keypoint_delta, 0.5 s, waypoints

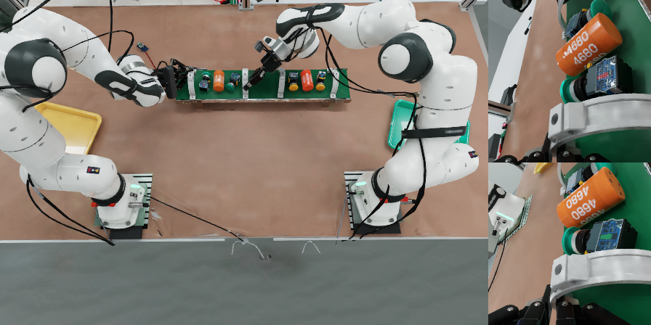R 3 955 608, -71 49 -51, -2 71 71, 9. L -243 949 683, 70 47 55, 0 76 -65, 9. Camera 1068, -1 96 27, 100 1 0

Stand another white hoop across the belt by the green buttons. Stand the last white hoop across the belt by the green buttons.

R499501500501508507501495495 L501498501500494507501505496
